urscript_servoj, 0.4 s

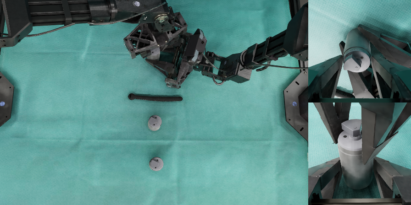R joints -17 34 43 -1 -63 0, 143 2 18, 28 93 -24, 96 -29 1, 33. L joints 17 31 -12 1 70 -103, 142 -3 65, 1 -1 -100, 48 -88 2, 34. Camera -167 30 794, 22 -5 -98, 1 -100 5
servoj([-0.2924, 0.5905, 0.7513, -0.0099, -1.1013, 0.0004]) # right
rq_move(141) # right
servoj([0.2999, 0.5414, -0.2108, 0.0169, 1.2195, -1.7912]) # left
rq_move(138) # left

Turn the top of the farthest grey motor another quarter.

servoj([-0.2924, 0.5889, 0.7519, -0.0082, -1.0990, 0.0011]) # right
rq_move(145) # right
servoj([0.2974, 0.5489, -0.2167, 0.0106, 1.2290, -1.8183]) # left
rq_move(159) # left
